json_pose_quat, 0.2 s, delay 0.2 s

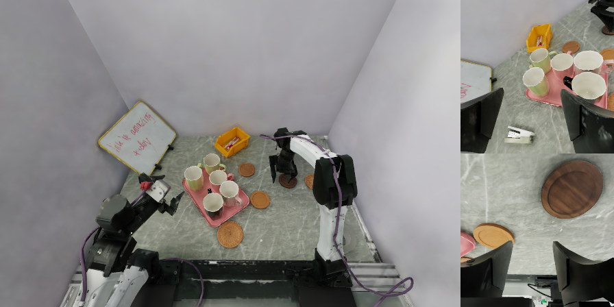R 372 -214 74, 6 2 -100, 0 -100 -2, 62. L 219 219 268, 86 -50 -8, -50 -80 -34, 87. Camera -120 8 816, 66 2 -75, 1 -100 -1
{"right": {"position": [0.372, -0.214, 0.074], "rotation": [0.011, -0.999, -0.001, -0.030], "gripper": 0.062}, "left": {"position": [0.219, 0.219, 0.268], "rotation": [0.062, 0.667, -0.312, 0.674], "gripper": 0.087}}

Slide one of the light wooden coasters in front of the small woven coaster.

{"right": {"position": [0.389, -0.158, 0.066], "rotation": [0.024, -0.988, -0.062, -0.140], "gripper": 0.061}, "left": {"rotation": [0.063, 0.667, -0.312, 0.674]}}
